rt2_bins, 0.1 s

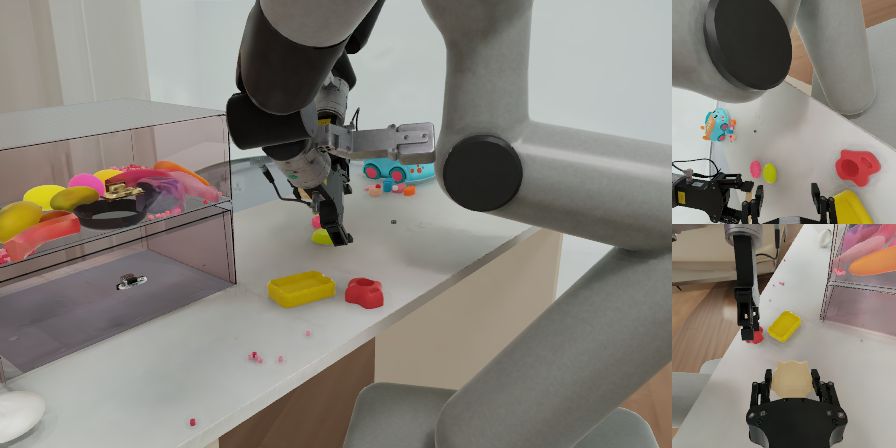R 237 -10 112, -5 77 -64, 98 -7 -17, 57. L 173 91 106, -15 -75 -65, -16 66 -73, 68. Camera -4 907 380, 21 -92 -33, -97 -22 0

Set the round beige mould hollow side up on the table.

0 128 129 131 142 129 127 108 131 125 131 117 132 133 1
